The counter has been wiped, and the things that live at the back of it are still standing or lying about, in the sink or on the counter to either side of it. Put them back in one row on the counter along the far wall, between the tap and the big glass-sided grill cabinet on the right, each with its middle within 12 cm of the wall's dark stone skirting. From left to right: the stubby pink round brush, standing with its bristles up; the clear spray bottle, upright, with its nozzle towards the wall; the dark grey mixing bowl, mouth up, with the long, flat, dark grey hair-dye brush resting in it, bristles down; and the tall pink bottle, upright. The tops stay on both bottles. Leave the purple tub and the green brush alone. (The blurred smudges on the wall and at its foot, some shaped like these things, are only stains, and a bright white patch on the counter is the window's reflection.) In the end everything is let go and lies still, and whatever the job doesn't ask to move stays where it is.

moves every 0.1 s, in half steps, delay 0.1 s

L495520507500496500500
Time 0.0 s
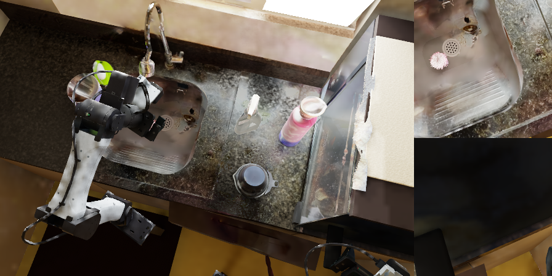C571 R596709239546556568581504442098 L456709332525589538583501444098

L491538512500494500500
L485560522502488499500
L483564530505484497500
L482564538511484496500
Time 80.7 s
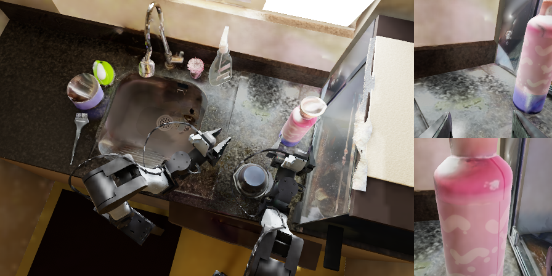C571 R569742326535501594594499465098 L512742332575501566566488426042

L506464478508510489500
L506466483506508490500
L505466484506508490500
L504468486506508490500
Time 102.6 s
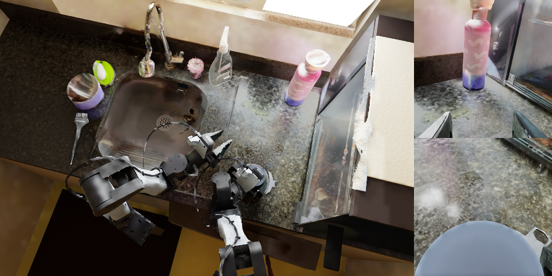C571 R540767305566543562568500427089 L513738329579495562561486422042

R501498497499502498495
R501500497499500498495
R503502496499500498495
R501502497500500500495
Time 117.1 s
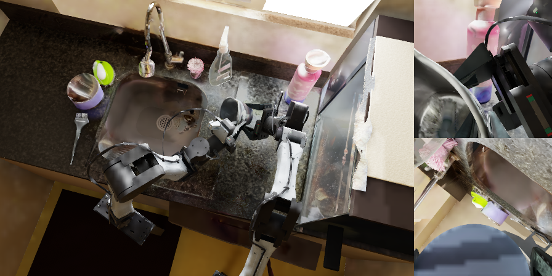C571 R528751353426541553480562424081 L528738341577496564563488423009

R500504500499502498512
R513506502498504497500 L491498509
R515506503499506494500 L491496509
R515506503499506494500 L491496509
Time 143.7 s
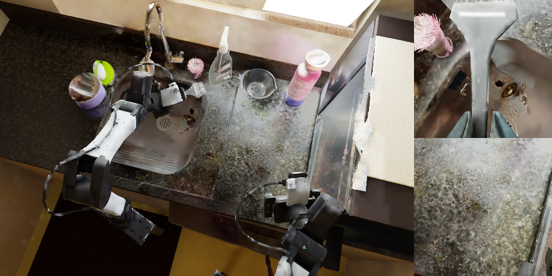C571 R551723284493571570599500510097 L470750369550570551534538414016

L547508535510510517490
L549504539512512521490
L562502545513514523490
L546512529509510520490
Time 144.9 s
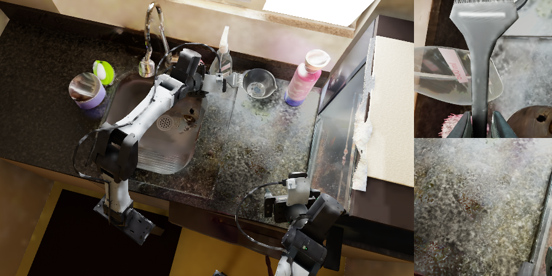C571 R551723284493571570599500510097 L502743383551570549499558418016

L542526522506508527490
L543530524505508529490
L557524537510510531490
L540530523506506527490
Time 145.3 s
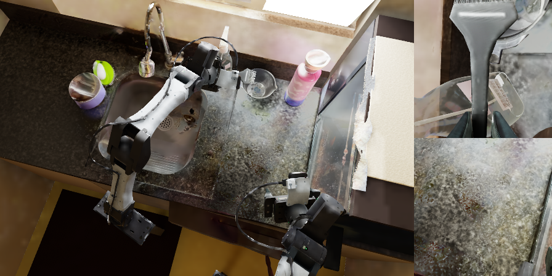C571 R551723284493571570599500510097 L514740388550571550488563423016

L534552515502506529490
L525568516499504531490
L528570526500504528490
L516570516498502524490
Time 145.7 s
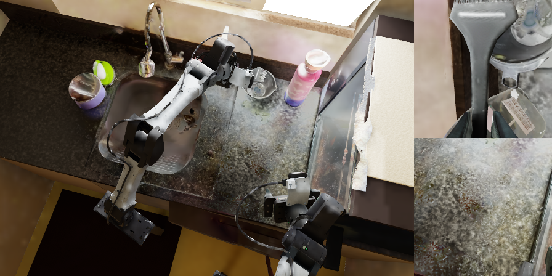C571 R551723284493571570599500510097 L522740391549572550479565427016

L500572504496498521490
L489566501495496519490
L487562505497494515490
L489568504494494515490
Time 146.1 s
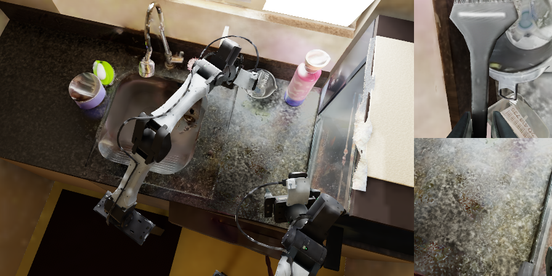C571 R551723284493571570599500510097 L525746392546575548473564428016

L490572503494494515490
L491566505495494512490
L491568505495494512490
L492566507495496512490
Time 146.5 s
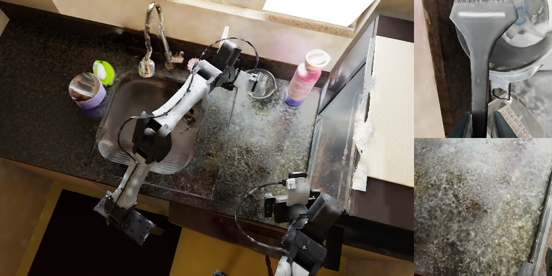C571 R551723284493571570599500510097 L525748392544576548472562427016

L495566507497496511490
L492562507497494511490
L492556507497494511490
L492550507496494509490
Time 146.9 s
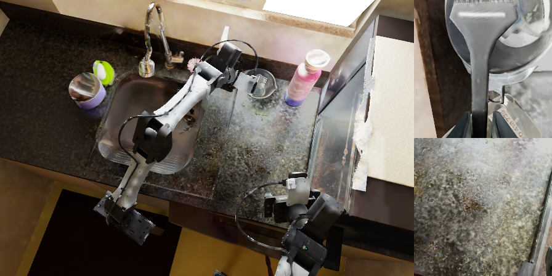C571 R551723284493571570599500510097 L525751392543577547471561426016

L494546506498494508490
L494546506498494508490
L494544506498494508490
L493542504498496508490
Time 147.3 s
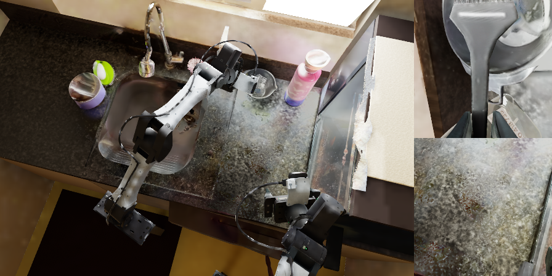C571 R551723284493571570599500510097 L525753392543577547471561426016

L494532501497496506490
L496514500
hold
L500494500
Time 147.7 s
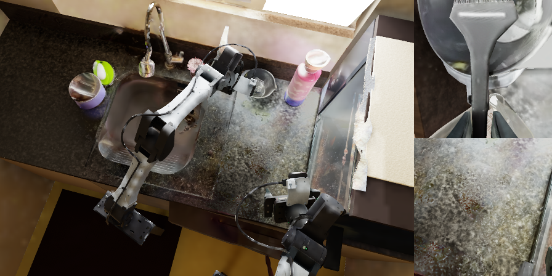C571 R551723284493571570599500510097 L524758393539579547470559425016

L500496500
L500496500
L500496500
L500496500
L500496500
L500496500
L500496500
L500496500
L500496500
L500496500
L500496500
L500496500
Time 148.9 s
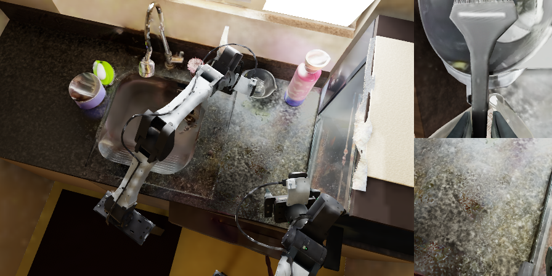C571 R551723284493571570599500510097 L524758393539579547470559425016

hold
hold
hold
L501498502500500500525
L501498502500500500525
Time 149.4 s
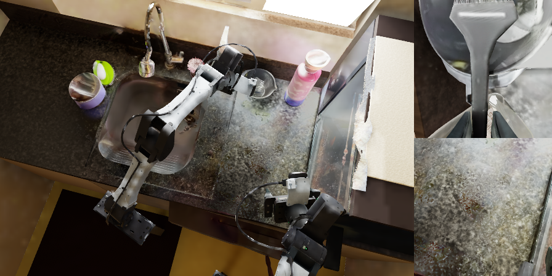C571 R551723284493571570599500510097 L524758392539579547470559425017

L501498502502500499520
L499506498
L499510498
L499510498
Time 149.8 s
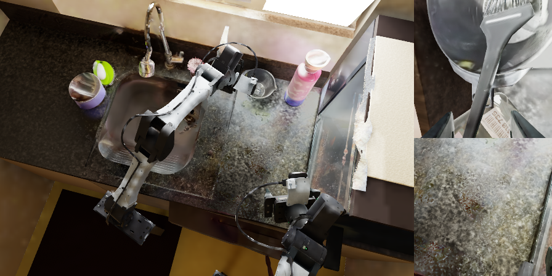C571 R551723284493571570599500510097 L524757393539579547470559425039

L497494495
L493478492
L486444483504500495500
L478412473507498492500
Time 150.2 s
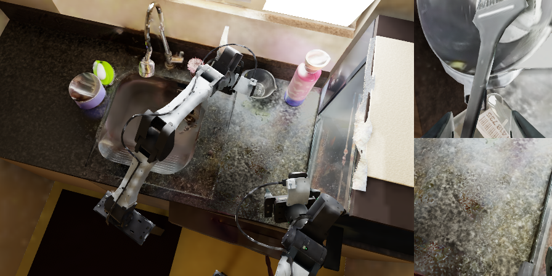C571 R551723284493571570599500510097 L524758392539580546470558425039

L465402453504488482500
L461394442501476469500
L472414458500478472500
L480442465497474470500
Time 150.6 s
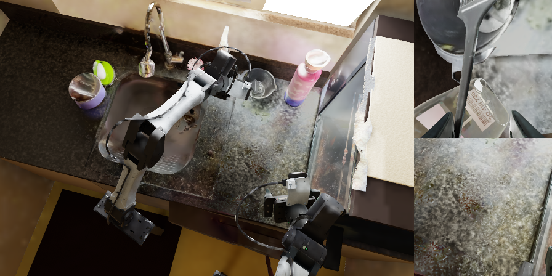C571 R551723284493571570599500510097 L517751384539580546477557421039

L485472465490470466500
L469498441481464467500
L467488433481462462500
L472464433485462458500
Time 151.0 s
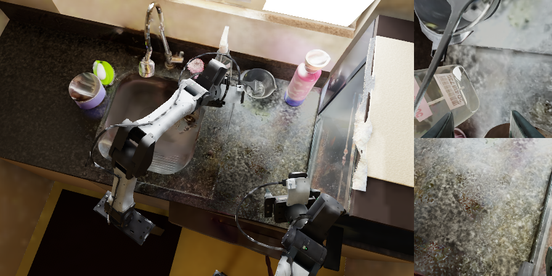C571 R551723284493571570599500510097 L511754375538580546496551414039

L473452435490464457500
L481450449493470463500
L480454447494474464500
L474460441493476467500
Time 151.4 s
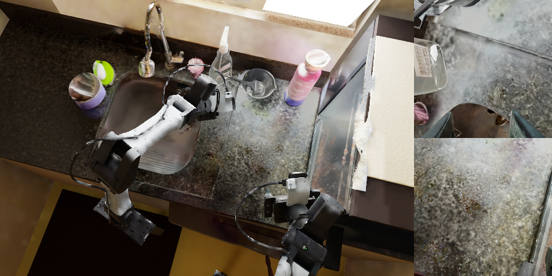C571 R551723284493571570599500510097 L504753364541578547519543412039

L465466430490476469500
L479462450494482473500
L482462451494480473500
L476468445493480474500
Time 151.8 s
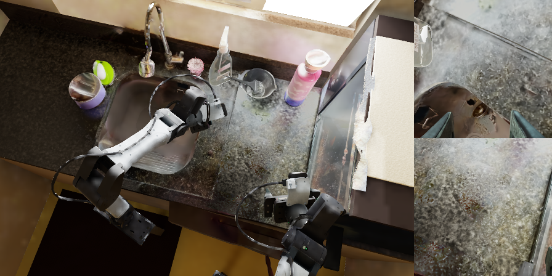C571 R551723284493571570599500510097 L498751355543577548532536413039

L467478433490478474500
L475474452494482478500
L481474462495484480500
L485478469496486481500
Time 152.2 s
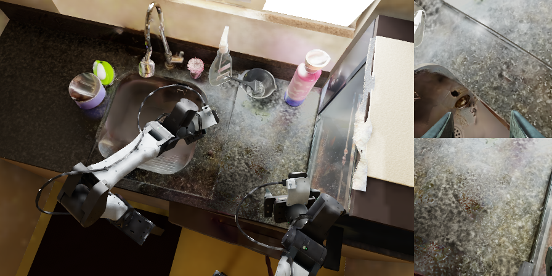C571 R551723284493571570599500510097 L493749345545575549545528415039

L482484469496486484500
L484482472497488486500
L488482479498490488500
L489486481499492489500
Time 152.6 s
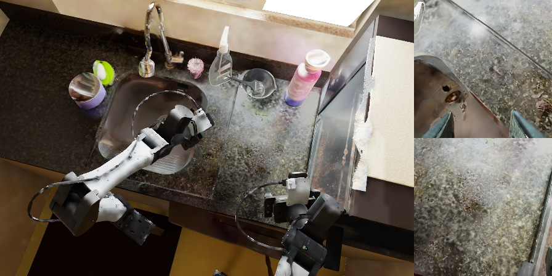C571 R551723284493571570599500510097 L491749340547574549552522417039

L489488481498494492500
L489488481499494494500
L489486481501494493500
L488490482499494494500
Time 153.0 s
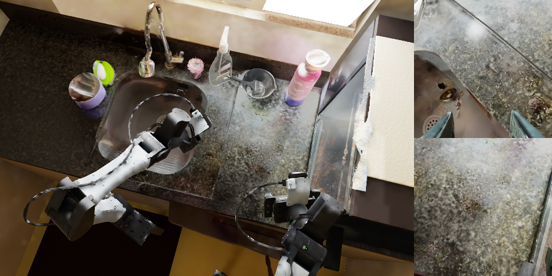C571 R551723284493571570599500510097 L489748338548573549555519419039

L489494488
L492492493
L494494497
L494494497
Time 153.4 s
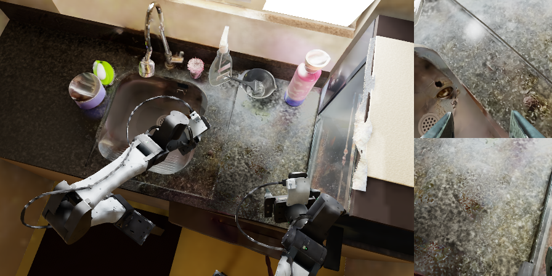C571 R551723284493571570599500510097 L489748336548572549558516420039

L494492497
L494492497
L495492496
L496496497
hold
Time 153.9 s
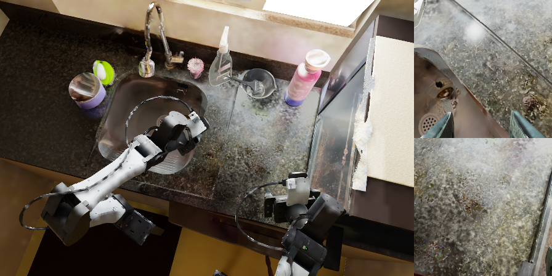C571 R551723284493571570599500510097 L488747336549571550558516420039

hold
hold
hold
hold
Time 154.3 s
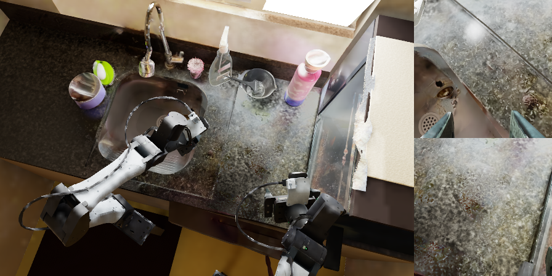C571 R551723284493571570599500510097 L488747336549572550558516420039

hold
hold
hold
hold
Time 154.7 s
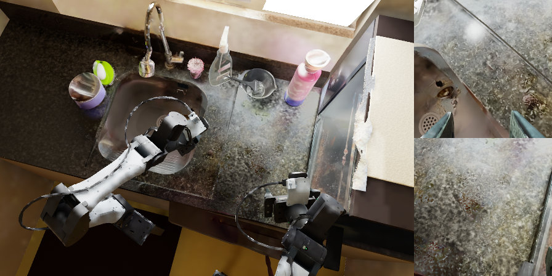C571 R551723284493571570599500510097 L488747336549572550558517420039

hold
hold
hold
hold
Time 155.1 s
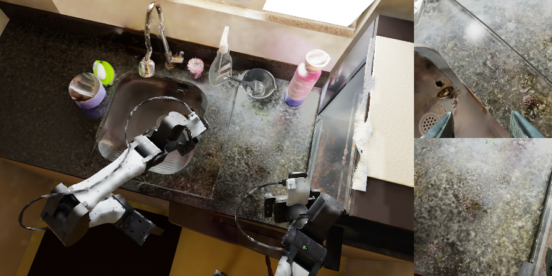C571 R551723284493571570599500510097 L488747336549572550558517420039

hold
hold
hold
hold
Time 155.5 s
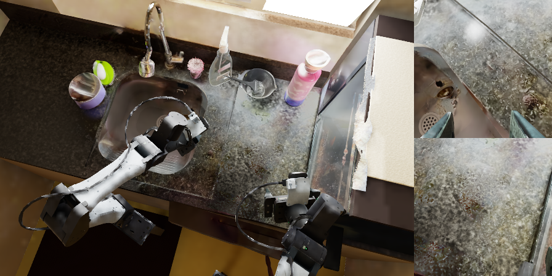C571 R551723284493571570599500510097 L488747336549572550558517420039

done
